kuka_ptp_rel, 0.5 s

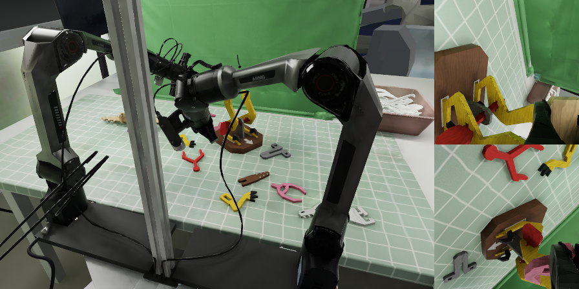R joints 76 92 -66 -49 55 -39, 221 27 177, 68 17 -71, 41 71 57, 11. L joints -8 97 -70 -67 30 -19, 462 129 203, 66 -54 -52, 49 -21 84, 24. Camera -390 -207 531, 81 25 -54, 29 -96 0

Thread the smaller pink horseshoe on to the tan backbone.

R: PTP_REL {A1 -0.80, A2 -4.60, A3 0.21, A4 -3.42, A5 3.20, A6 17.57}
R: GRIP(0.0)
L: PTP_REL {A1 -0.01, A2 -0.03, A3 0.08, A4 -0.18, A5 -0.05, A6 0.21}
L: GRIP(0.0)
